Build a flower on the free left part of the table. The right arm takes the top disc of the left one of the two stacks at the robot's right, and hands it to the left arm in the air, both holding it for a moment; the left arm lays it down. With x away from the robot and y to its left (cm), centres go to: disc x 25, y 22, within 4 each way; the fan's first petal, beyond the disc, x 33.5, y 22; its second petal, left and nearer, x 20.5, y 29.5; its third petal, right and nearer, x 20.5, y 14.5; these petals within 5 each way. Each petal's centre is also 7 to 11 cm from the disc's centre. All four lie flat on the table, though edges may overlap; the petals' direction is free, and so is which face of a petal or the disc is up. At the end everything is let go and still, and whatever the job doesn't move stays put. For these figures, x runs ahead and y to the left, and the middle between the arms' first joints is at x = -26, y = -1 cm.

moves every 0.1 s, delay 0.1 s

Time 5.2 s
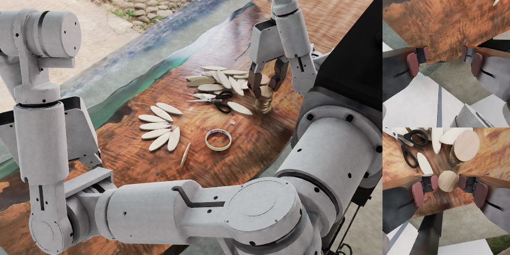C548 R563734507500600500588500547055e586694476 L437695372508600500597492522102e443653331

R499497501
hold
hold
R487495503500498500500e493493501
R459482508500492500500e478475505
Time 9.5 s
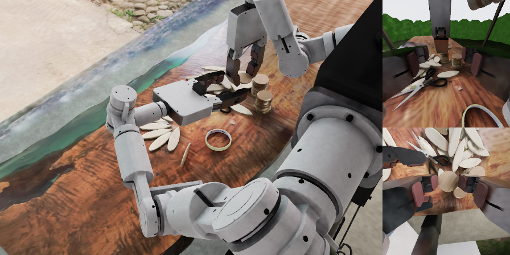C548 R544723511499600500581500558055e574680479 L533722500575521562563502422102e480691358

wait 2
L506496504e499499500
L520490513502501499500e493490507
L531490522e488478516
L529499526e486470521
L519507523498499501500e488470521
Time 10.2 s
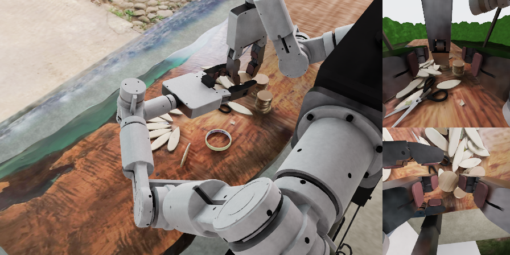C548 R544723511499600500581500558055e574680479 L542718508576519562563503422102e478686361

L508509515497499502500e493480513
L502505505e498491506
hold
hold
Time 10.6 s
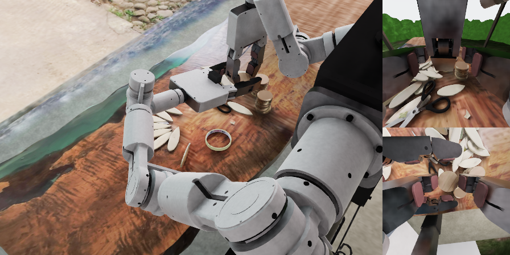C548 R544723511499600500581500558055e574680479 L545721513575521562563502423102e475679366

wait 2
L500500501500500500482
L501500501501500500482
L501500501501500500486
L501500500500500499488
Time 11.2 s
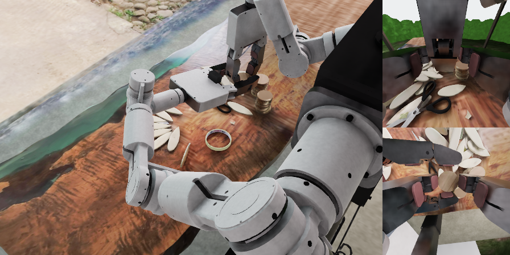C548 R543723511499600500581501558055e574680479 L546721513575521562563503423073e475678367

hold
L500500501500499500494
L500500501
L502501500500500500508
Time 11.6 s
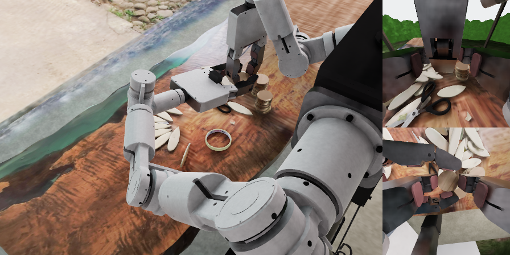C548 R543723511499600500581501558055e574680479 L546721513575521563564503423058e475679367

hold
L500500500500500500506
L499500500500500500505
hold
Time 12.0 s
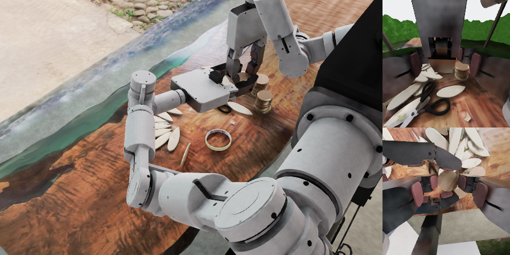C548 R543723511499600500581501558054e574680479 L546721513575521563564503423057e475679366

R500499500500501500521
R500499500500501500521
R500498500500500500506
R500497500
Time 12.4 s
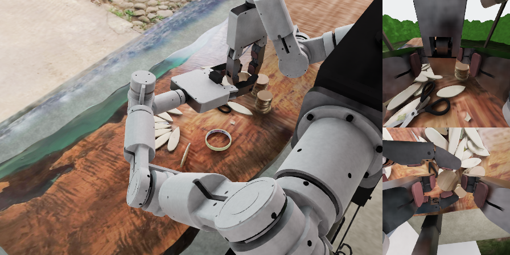C548 R544723511499600500581501558074e574680479 L546721513575521563564503423057e475679366

R499487500
R499478500500500500505
R499467501
R499460501
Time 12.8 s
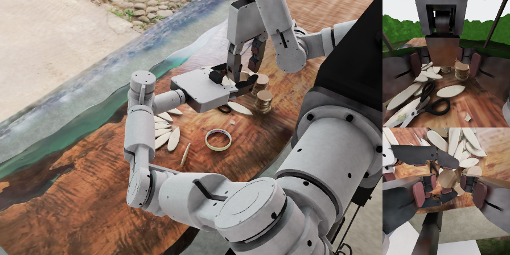C548 R544717511500600500582500558073e571676481 L546721513575521563564503423057e475679366

R498475501
R499493501
hold
hold
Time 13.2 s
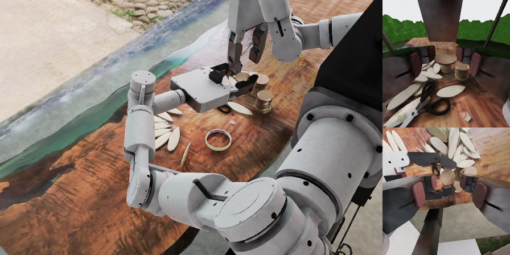C548 R543708511499600500582501558072e568669483 L546721513575521563564503423057e475679366

hold
hold
hold
L492502496499499499500e498503495
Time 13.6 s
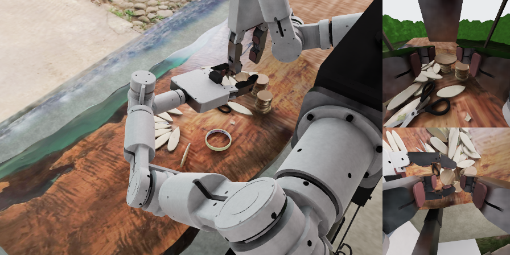C548 R543708511499600500582501558072e568669483 L546721513575521563564503423057e475680365

L470509485499496496500e493513479
L439519469500492493500e488526457
L411531449499488491500e487535436
L391539429499485492500e488537419
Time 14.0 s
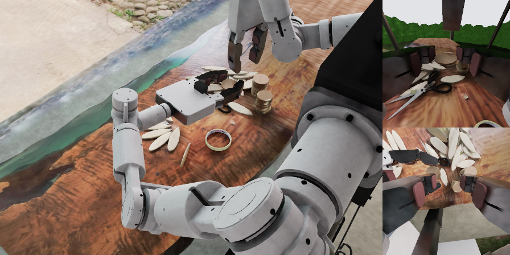C548 R543708511499600500582501558073e568669483 L534723507573516567568499427057e473685358

R500500500500500500505 L383542409500484496500e492532407
L383542392499483499500e497523400
L392536382498485503500e502512401
L409528383498488507500e504501411
